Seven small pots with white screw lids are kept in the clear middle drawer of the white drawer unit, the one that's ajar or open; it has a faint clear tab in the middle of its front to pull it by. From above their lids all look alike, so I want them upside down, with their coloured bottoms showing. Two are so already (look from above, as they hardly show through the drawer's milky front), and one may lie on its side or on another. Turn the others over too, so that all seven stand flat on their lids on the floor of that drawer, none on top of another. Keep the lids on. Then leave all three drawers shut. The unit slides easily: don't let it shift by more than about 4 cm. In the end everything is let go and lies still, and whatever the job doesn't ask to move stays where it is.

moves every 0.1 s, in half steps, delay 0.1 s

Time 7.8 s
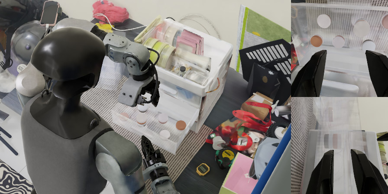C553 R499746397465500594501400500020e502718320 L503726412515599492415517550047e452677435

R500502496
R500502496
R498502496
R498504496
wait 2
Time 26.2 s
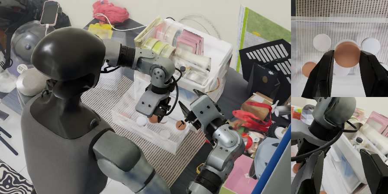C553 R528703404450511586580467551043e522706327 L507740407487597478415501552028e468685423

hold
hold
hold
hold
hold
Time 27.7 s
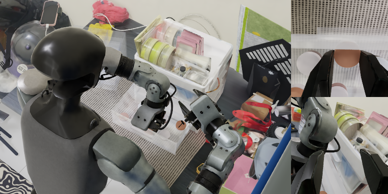C553 R527703403449510586580468551043e522706327 L503752404486597478415500552028e467691423

L506500501
L506498501500500500514
L504498500500500500511
L502498498498500500508
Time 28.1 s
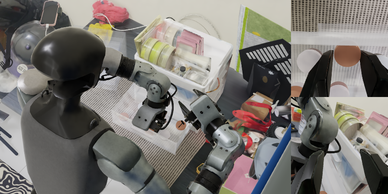C553 R527703403449510586580468551043e522706327 L504753404487597479415500552034e468691423

L502498496
L502500496
L504498496
L504490500
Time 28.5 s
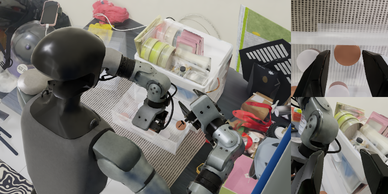C553 R527703403449510586580468551043e522706327 L504753404487597479415500553038e468691423

L506482503
L505460511504500498500
L505440524507498493500
L484432534521500486500
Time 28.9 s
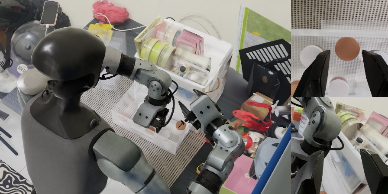C553 R527703403449510586580468551043e522706327 L505749406487597479414500552038e467689424

L462438538532500480500
L455456533534504480505
L460476523530506485505
L479490512517504490500
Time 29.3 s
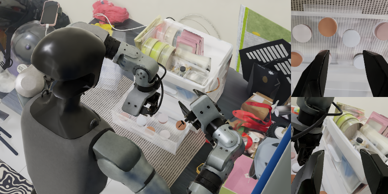C553 R527703403449510586580468551043e522706327 L499739413497600494414500551041e459677431

L495494509509502495500
L502498504
L505496506
L505496508
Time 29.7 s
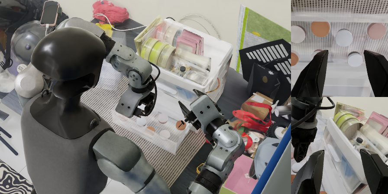C553 R527703403449510586580468551043e522706327 L497738413499600498415500552043e456674432

L505496508
L505496506
L502496504
hold
hold
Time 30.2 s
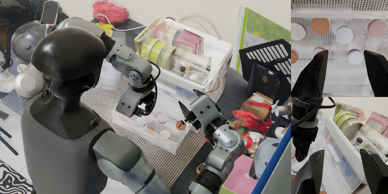C553 R527703403449510586580468551043e522706327 L497738414500600500415500552043e457674431

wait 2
L502516502500490500500
L502532502500480500500
L502558502500472500500
L500574498500470500500
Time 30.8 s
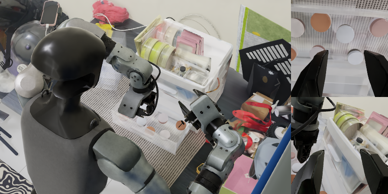C553 R527703403449510586580468551043e522706327 L498740415501600500411501546043e457675431

L498574498500480502500
L498564500500490500500
L498544502
L498528500
